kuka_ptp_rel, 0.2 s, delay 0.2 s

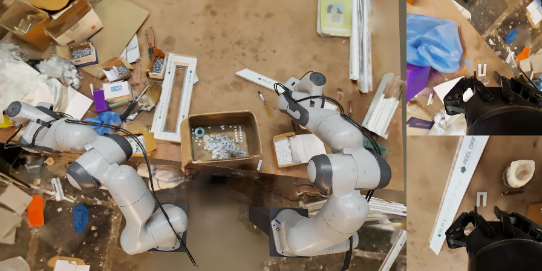R joints 9 31 -9 -113 8 143 -100, 614 -307 52, 0 0 -100, -100 -5 0, 54. L joints 26 50 36 -85 -32 123 28, 418 881 70, -3 0 -100, -65 76 2, 54. Camera 174 135 1285, 20 1 -98, 4 -100 0

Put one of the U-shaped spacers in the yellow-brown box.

R: PTP_REL {A1 0.01, A2 -0.07, A3 -0.01, A4 -0.06, A5 0.01, A6 -0.03, A7 -0.01}
R: GRIP(54.6)
L: PTP_REL {A1 0.32, A2 0.55, A3 -0.40, A4 0.21, A5 -0.12, A6 0.38, A7 0.38}
L: GRIP(54.4)
